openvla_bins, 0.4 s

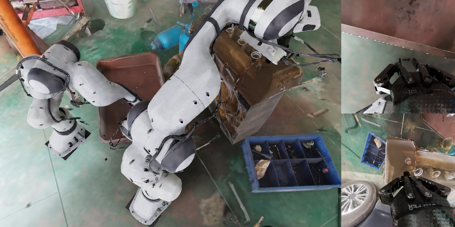R 348 -193 774, 19 35 91, -61 -68 39, 7. L -131 190 1245, -11 31 94, 90 -38 23, 44. Camera 1198, 0 -51 -86

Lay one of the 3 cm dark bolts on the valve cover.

128 132 134 128 128 128 1 127 129 134 128 128 128 126
